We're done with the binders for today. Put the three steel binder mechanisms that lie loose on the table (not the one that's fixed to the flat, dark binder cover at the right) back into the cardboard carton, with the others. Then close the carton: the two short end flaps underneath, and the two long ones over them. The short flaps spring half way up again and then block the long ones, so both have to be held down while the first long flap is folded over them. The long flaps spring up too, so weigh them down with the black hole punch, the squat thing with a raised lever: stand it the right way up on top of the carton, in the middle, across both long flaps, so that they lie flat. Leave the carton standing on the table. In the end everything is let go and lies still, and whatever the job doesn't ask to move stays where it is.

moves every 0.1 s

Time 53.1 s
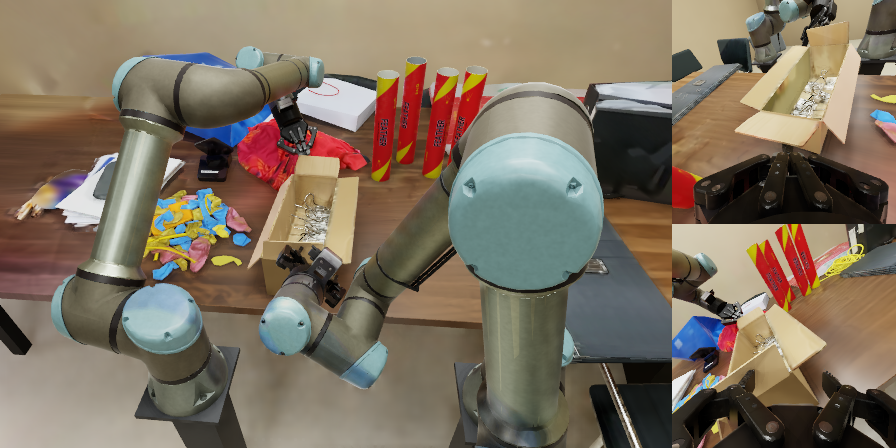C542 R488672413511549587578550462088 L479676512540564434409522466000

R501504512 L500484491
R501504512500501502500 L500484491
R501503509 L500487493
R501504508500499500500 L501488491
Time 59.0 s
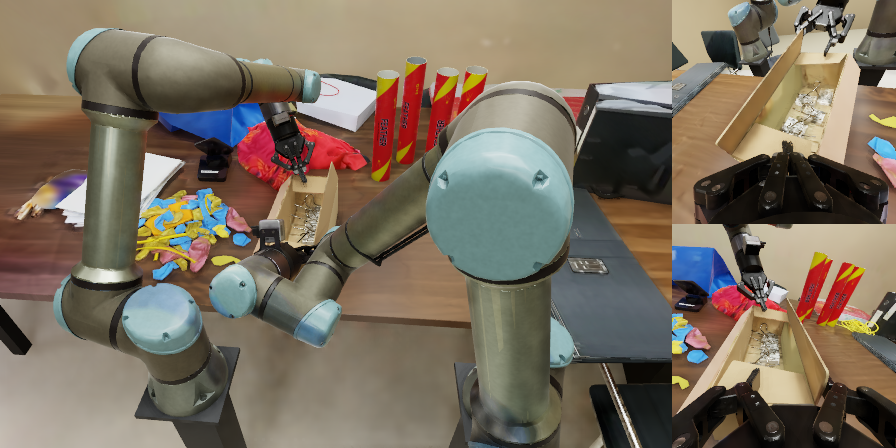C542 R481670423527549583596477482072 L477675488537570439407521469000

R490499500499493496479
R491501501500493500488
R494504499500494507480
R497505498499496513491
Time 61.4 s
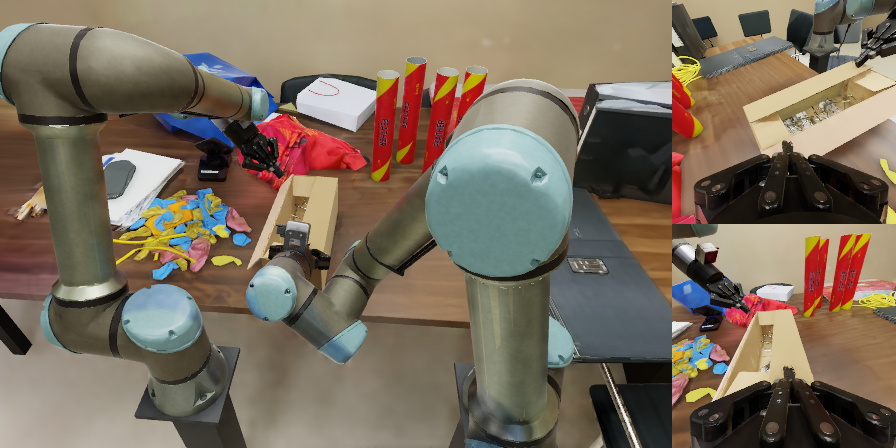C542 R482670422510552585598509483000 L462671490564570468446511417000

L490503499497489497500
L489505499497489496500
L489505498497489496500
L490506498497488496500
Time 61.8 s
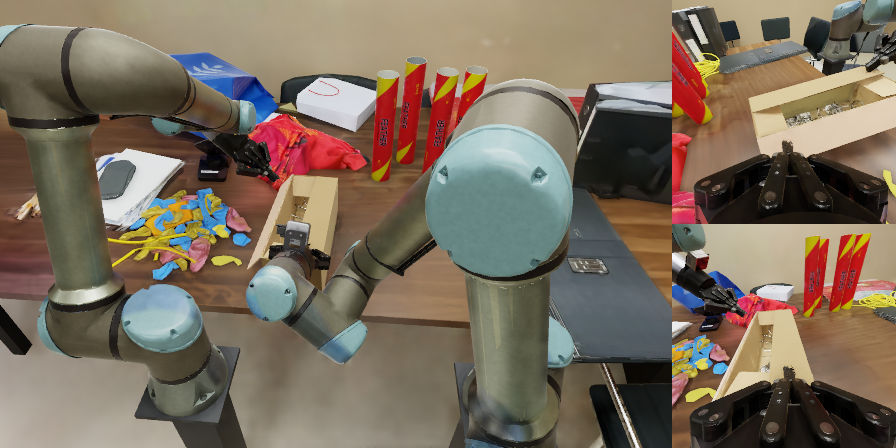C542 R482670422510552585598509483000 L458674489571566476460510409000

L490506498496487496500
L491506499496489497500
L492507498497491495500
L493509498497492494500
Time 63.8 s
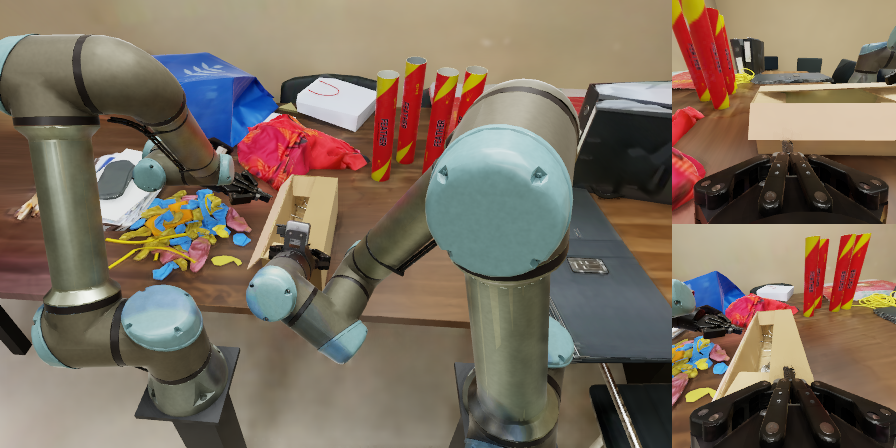C542 R482670422510552585598509483000 L453687485590542489488501401000

hold
L500501500500500498500
L500502500
L500502500
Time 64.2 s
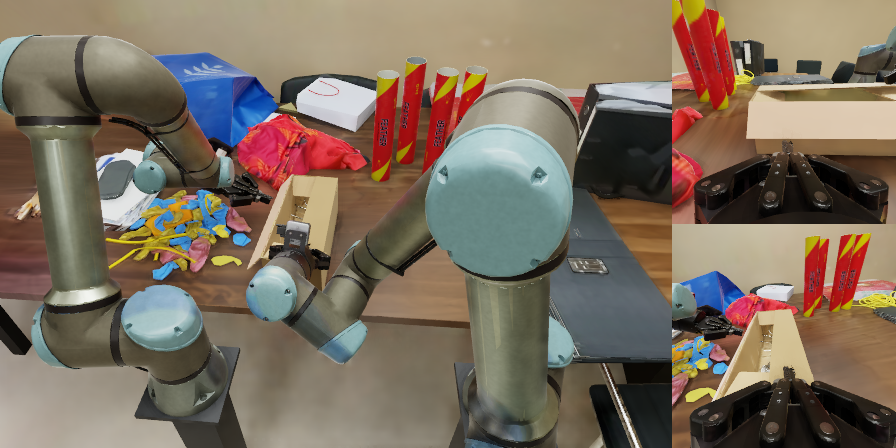C542 R482670422510552585598509483000 L453688485591540489488500401000

L500501501500500499500
L500502500
L500502500500500498500
L500501500
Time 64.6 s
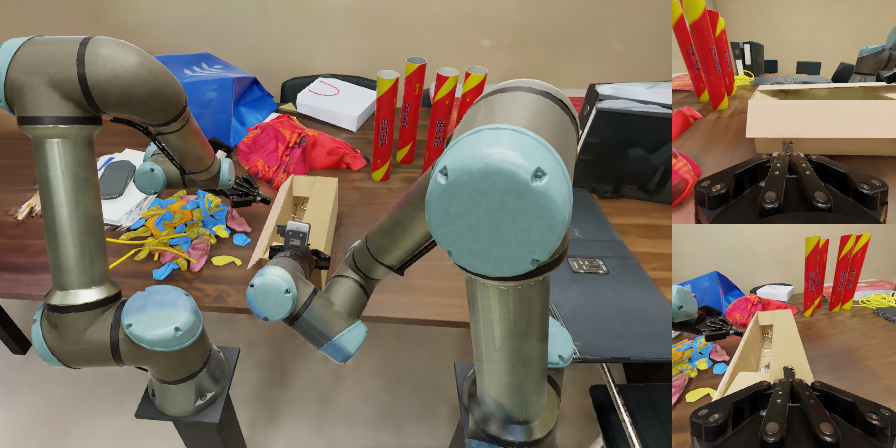C542 R482670422510552585598509483000 L453689485592539489488500401000

L500502500500500498500
hold
L500502500499500498500
L500501501
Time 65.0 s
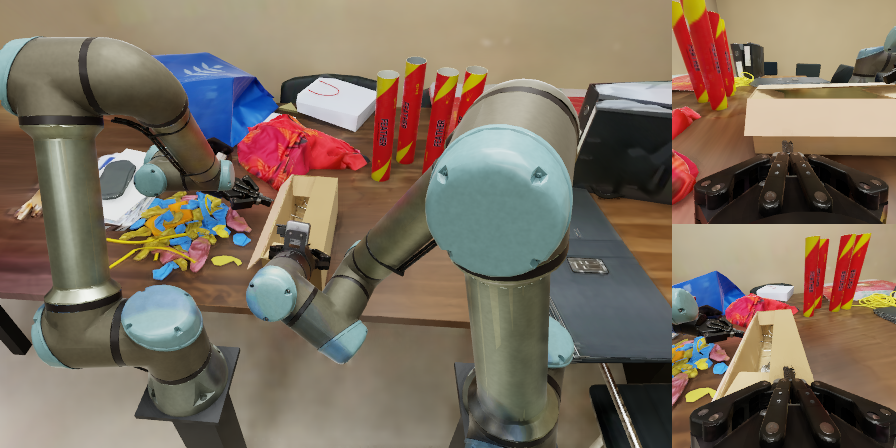C542 R482670422510552585598509483000 L454690484592537488488500401000

L500502501
L500501501501500499500
hold
hold
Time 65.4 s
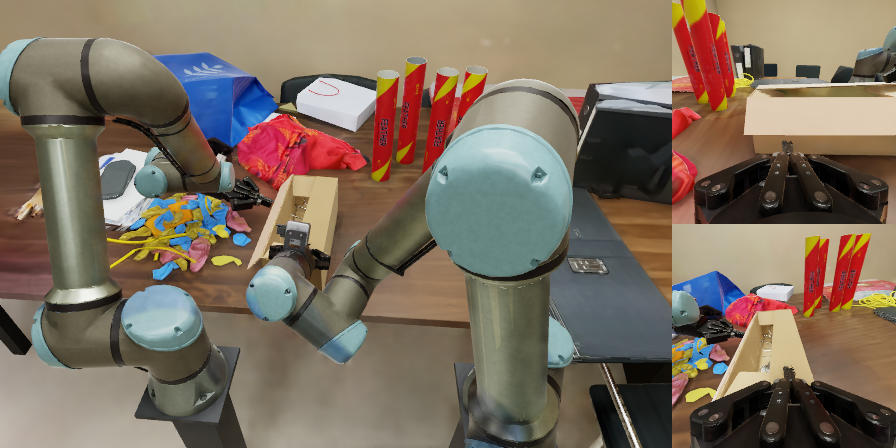C542 R482670422510552585598509483000 L454690484593536489488500401000

hold
hold
L505501500
L511504499
L510504499
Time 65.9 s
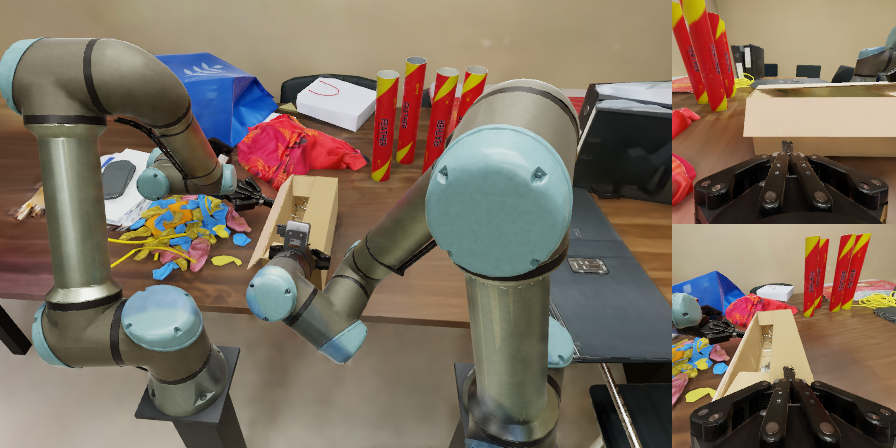C542 R482670422510552585598509483000 L456691484593536489488501401000

L510504499
L510504499
L515504498
L516503497
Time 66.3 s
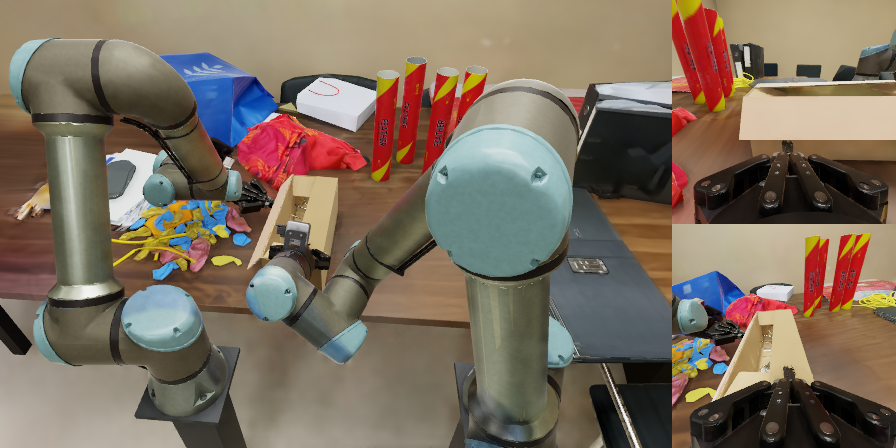C542 R482670422510552585598509483000 L460692484593536489488501401000

L513501498
L501493500
L489486502
L484479503500501501500
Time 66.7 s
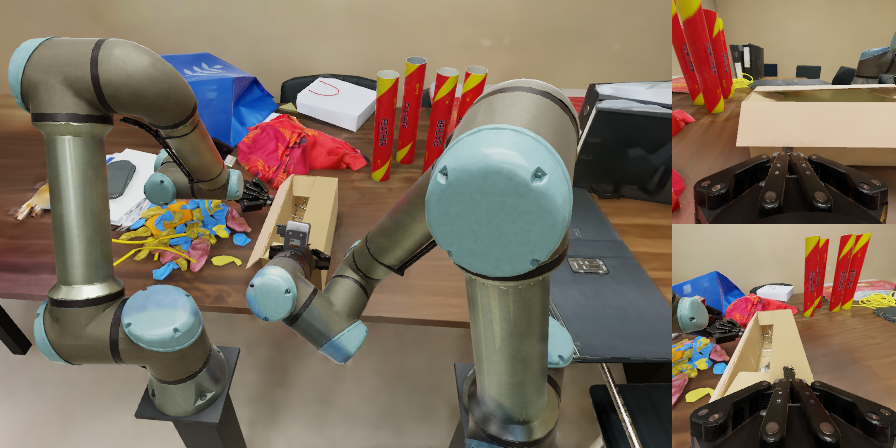C542 R482670422510552585598509483000 L459690483593536488488500401000

L486478503
L491475503501500503500
L494474503501500503500
L500473502501500504500
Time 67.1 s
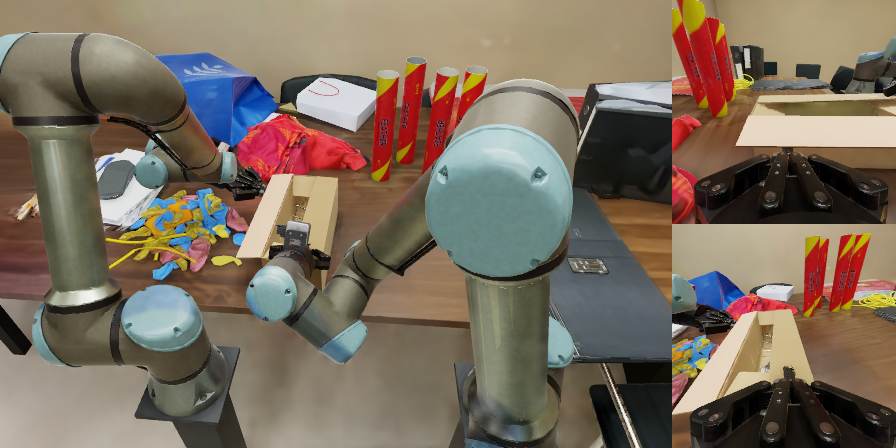C542 R482670422510552585598509483000 L456681484591539488487500401000

L503474501501500504500
L507476500501500505500
L509479499501500506500
L509477498501500507500
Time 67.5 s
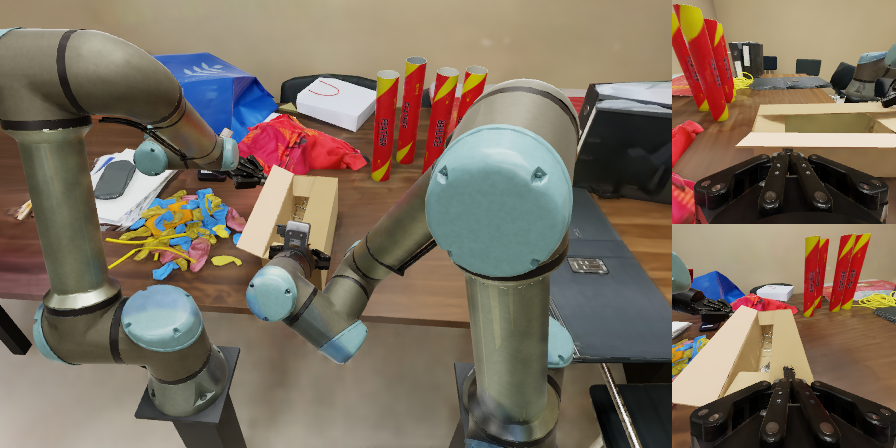C542 R482670422510552585598509483000 L458673484589545489487500401000

L507472499502500508500
L509478498501500507500
L513486499501500505500
L516492498501500504500
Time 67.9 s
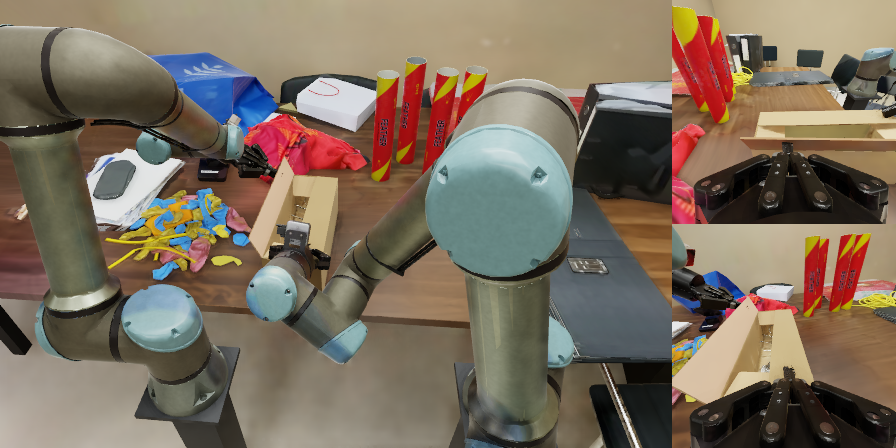C542 R482670422510552585598509483000 L462667484585552489488500401000

L513493498501500504500
L513496498500501504500
L514500498500500503500
L517501497501500503500
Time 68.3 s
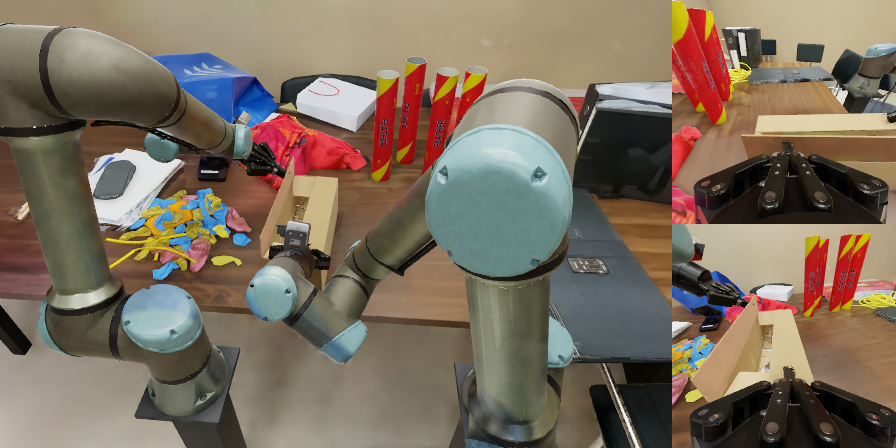C542 R482670422510552585598509483000 L466666483582556489487499401000

L515500498
L514502498501501503500
L513505498500500503500
L513508497500500504500
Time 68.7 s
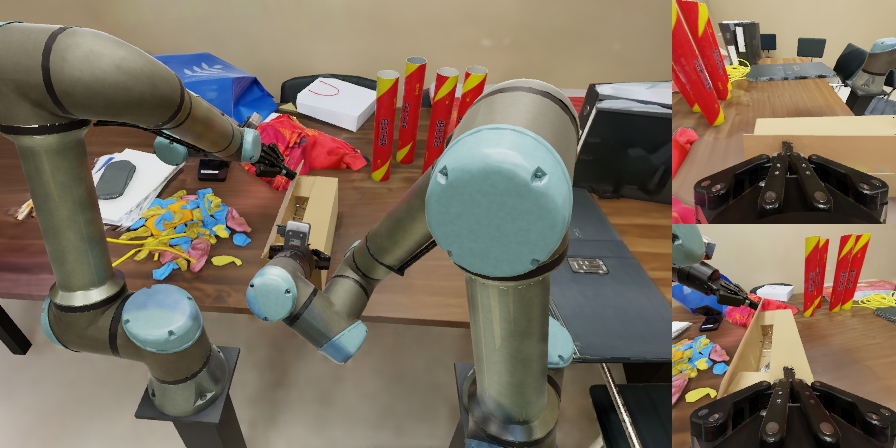C542 R482670422510552585598509483000 L472667482580559490487500401000

L512510497500500503500
L511511498500501503500
L499498500500500502530
L488483501500500501530
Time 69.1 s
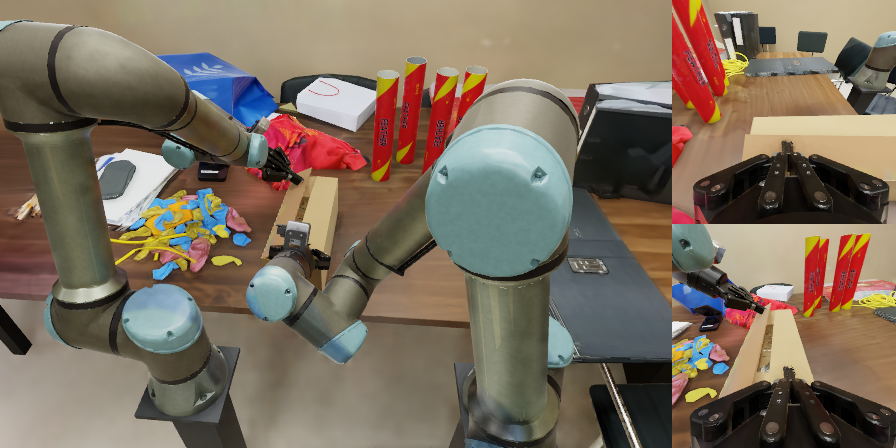C542 R482670422510552585598509483000 L474669482578562489487499401007

L475468511499497504540
L471465519497495507530
L479476517498495506518
L491489507499498503506
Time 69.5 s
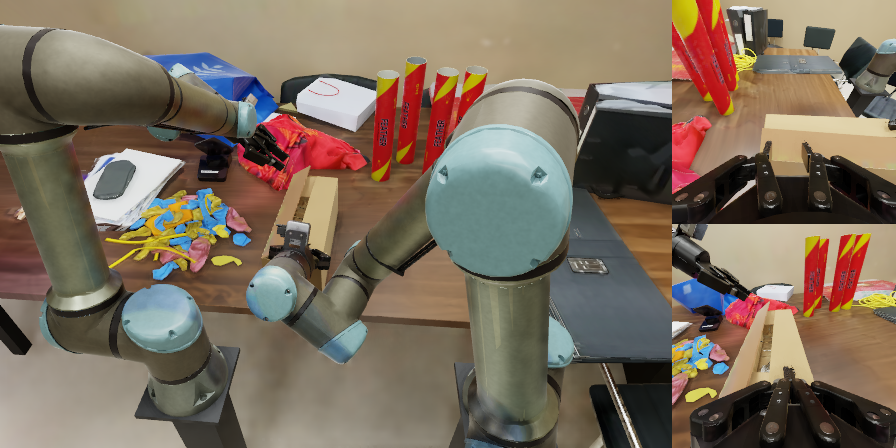C542 R482670422510552585598509483000 L465659487574566491492496400043

hold
hold
L501498501
L501498501
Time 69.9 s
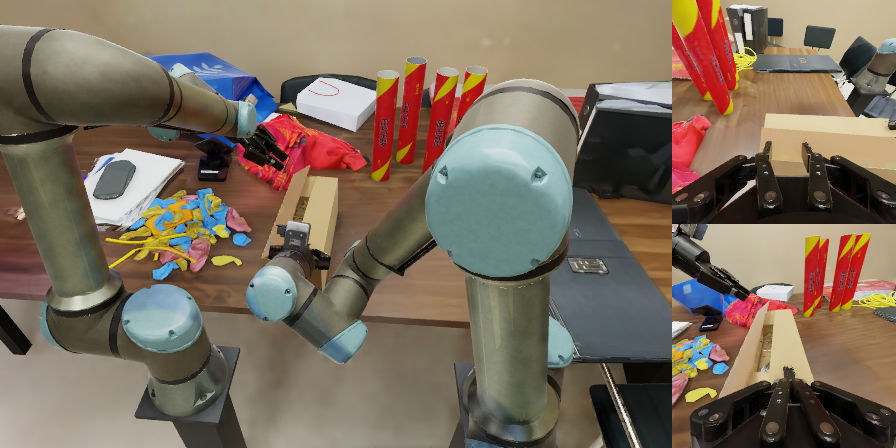C542 R482670422510552585598509483000 L465659486574567491492496400043

L501498501
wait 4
L498501504500499501500
L492504515498497504500
L484508532496494508500
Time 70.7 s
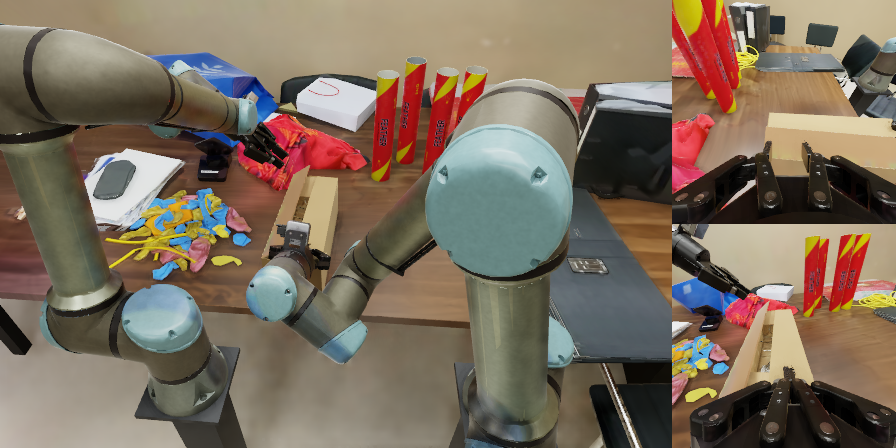C542 R482670422510552585598509483000 L464659490572569492494495400043

L473513547493491513500
L463516559491489516500
L453518566489486519500
L445519570489485521500
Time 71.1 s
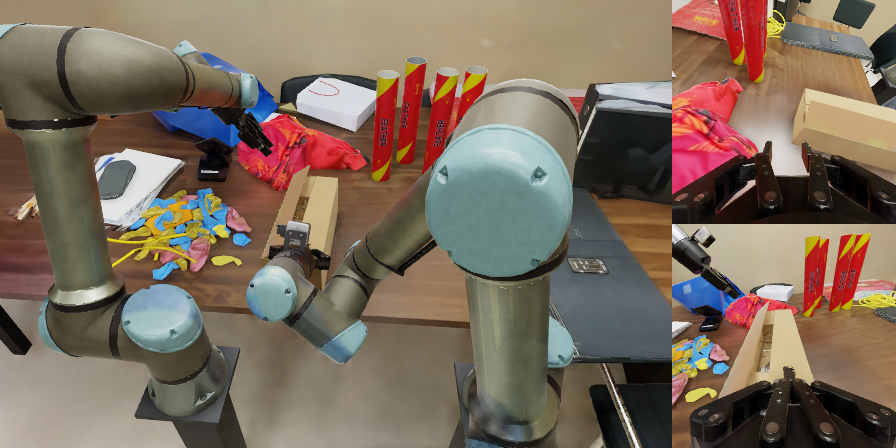C542 R482670422510552585598509483000 L450664512558582494511485402043

L437520568489483523500
L431519565489483523500
L427518559489483523500
L427516552490484522500
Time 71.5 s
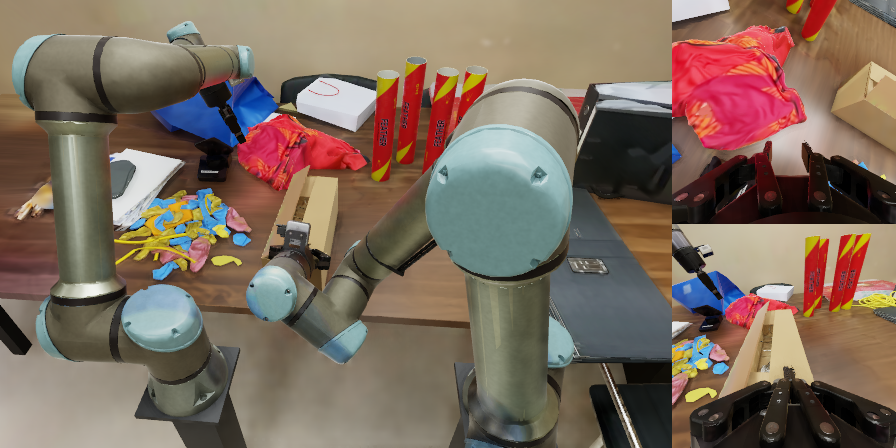C542 R482670422510552585598509483000 L426670535533594492537479409043

L429515543492485521500
L435512534493487519500
L444510526494489516500
L458507518495492512500
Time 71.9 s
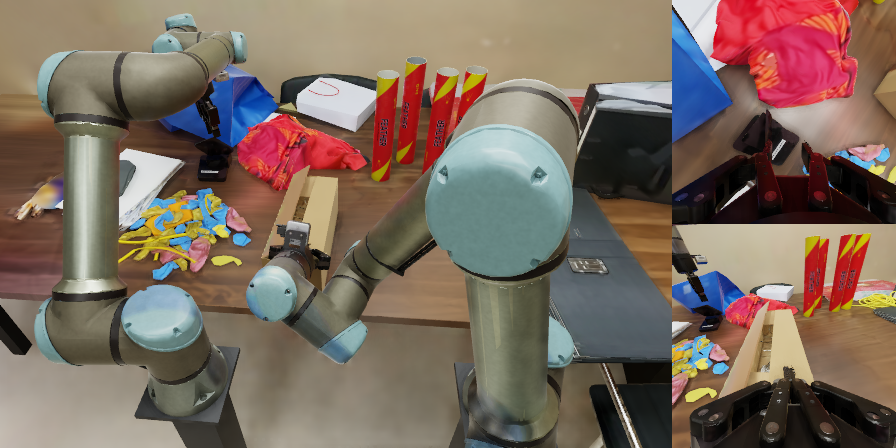C542 R482670422510552585598509483000 L404673548512598488555483418043

L473506510497494507500
L488504504499498503500
L496503500
L499502499
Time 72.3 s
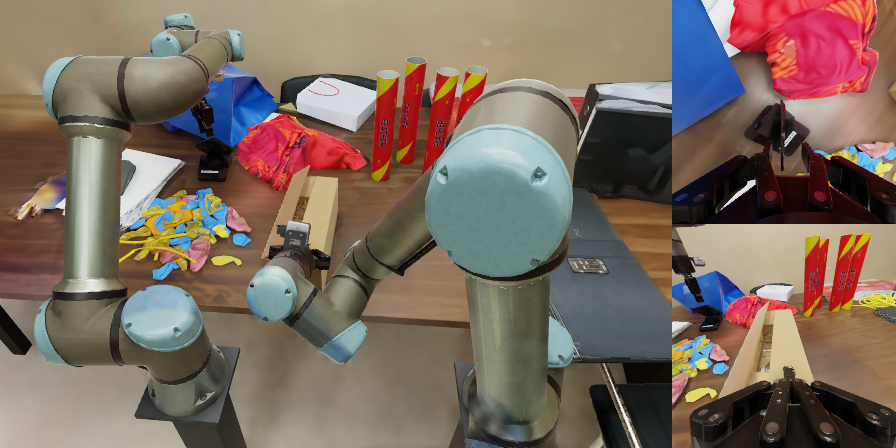C542 R482670422510552585598509483000 L399674550508599487558484420043

L499502499
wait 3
L500507500499501500492
L502512502499502500492
L503517501500502500493
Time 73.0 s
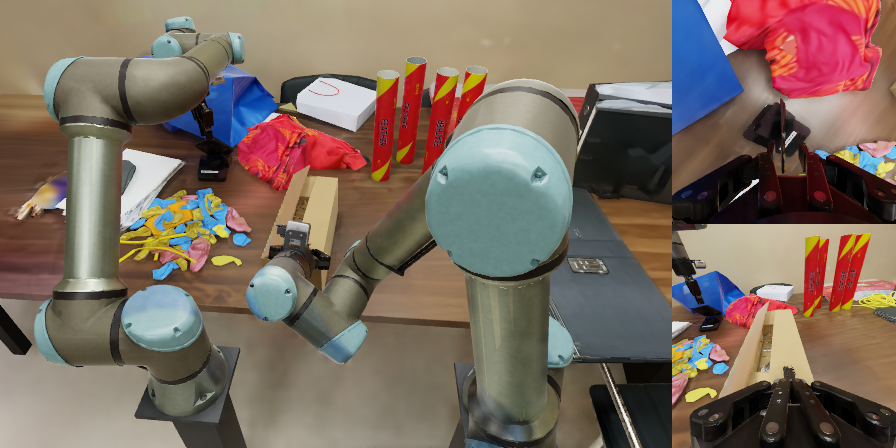C542 R482670422510552585598509483000 L399677550508599486557484420035

L503516501
L503517498
L502514499
L503517497
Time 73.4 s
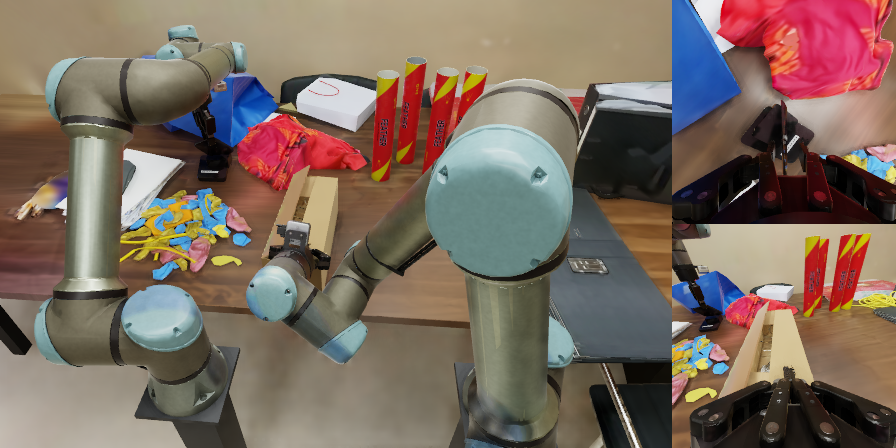C542 R482670422510552585598509483000 L400682549508599487557484419035

L502517497
L502514498499500500464
L501509499499500500464
L501505500499500500466
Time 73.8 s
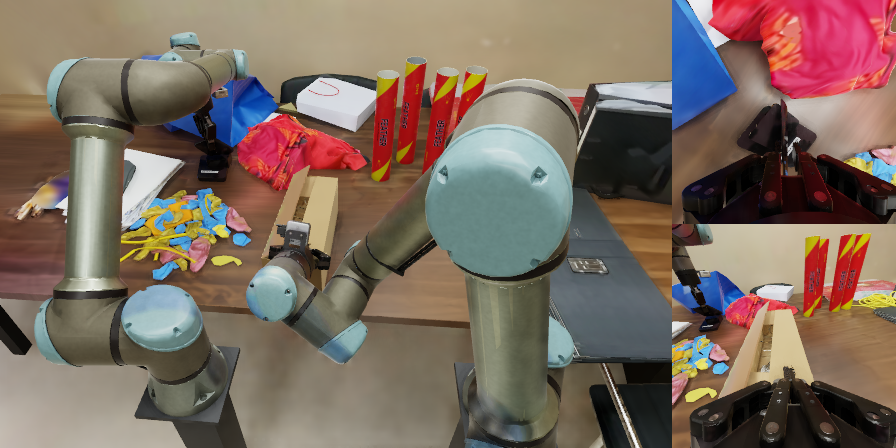C542 R482670422510552585598509483000 L400686549508599486556484419013

L502502500500500500481
L501502500500500500492
L501502500500500500492
L501502500500500500492
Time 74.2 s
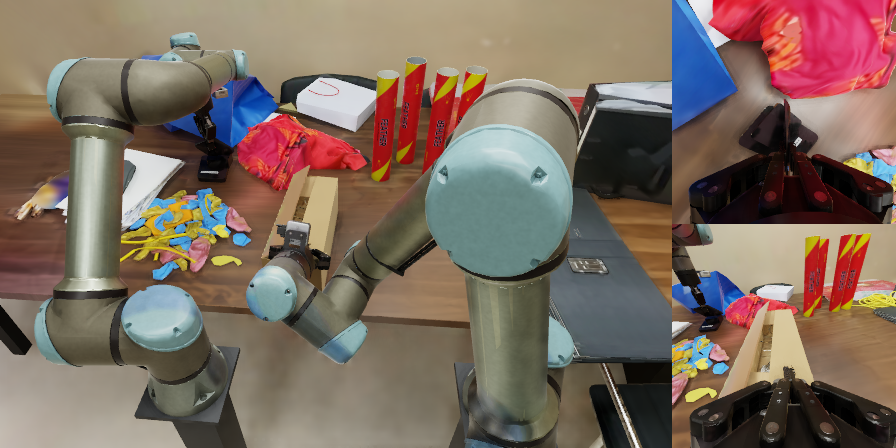C542 R482670422510552585598509483000 L400686549508599486557484419007

L501502500
L502492500
L502483500
L501465500
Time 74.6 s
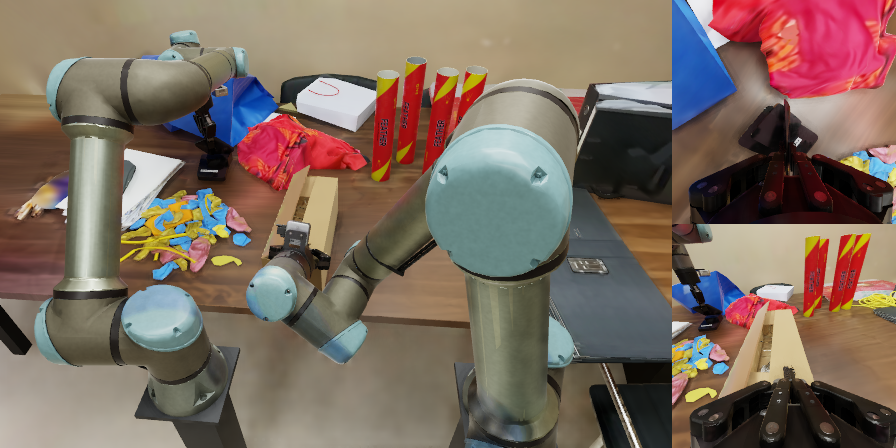C542 R482670422510552585598509483000 L400683548508599486556484419007

L501452501500498500492
L505442496500492500492
L510439492501485500492
L518447484501481500492
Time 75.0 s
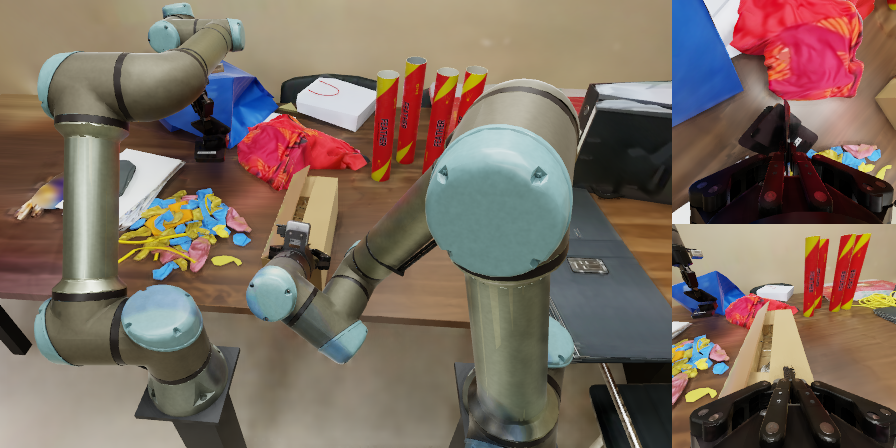C542 R482670422510552585598509483000 L402664546509599487566484426007

L524456479501479500492
L528466473500479500492
L529466473500478500492
L529466472500478500492
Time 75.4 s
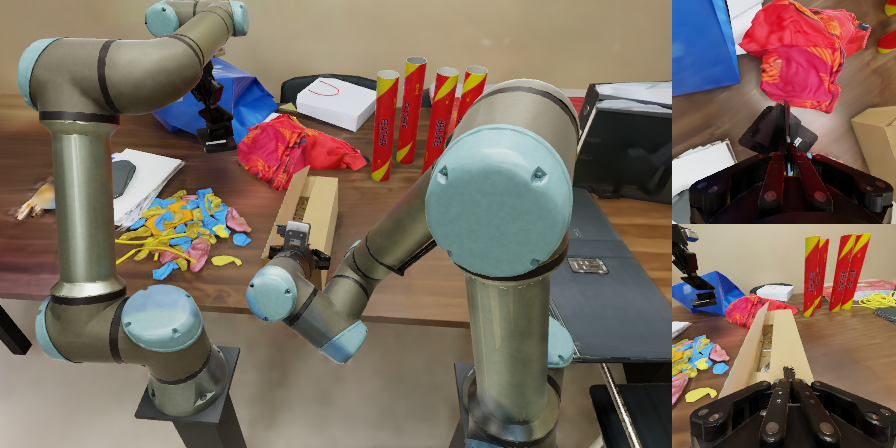C542 R482670422510552585598509483000 L412651537512599490583484447007

L529466472500478500492
L524472477501482500492
L520477482501486499492
L510488491501493499492
